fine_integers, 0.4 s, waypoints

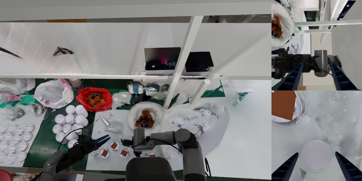R 293 -14 14, 1 1 -100, 98 -18 1, 82. L 313 175 274, 47 -88 0, 0 0 100, 57. Camera 72 7 1299, 47 0 -88, -3 -100 -1
29260,-1381,1449,24092,20138,157,8194,31275,17496,27383,15393,3838,3871,5658

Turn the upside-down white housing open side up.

29126,-1372,1421,24114,20187,74,5292,31279,17505,27362,15415,3837,3888,5720
